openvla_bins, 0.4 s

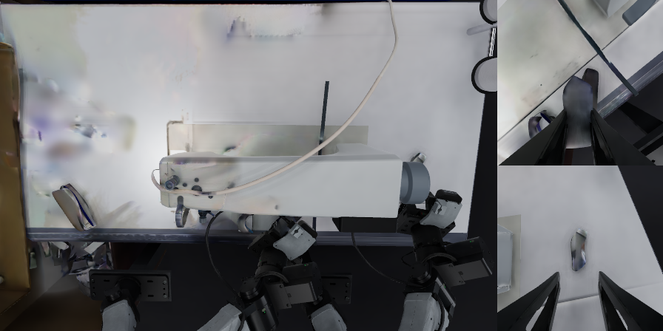R 388 69 824, 13 -76 64, 99 17 1, 52. L 73 151 832, 21 -47 86, 76 63 15, 30. Camera 857, -2 19 -98

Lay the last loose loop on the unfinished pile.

130 112 130 123 126 131 134 137 125 136 126 125 135 72
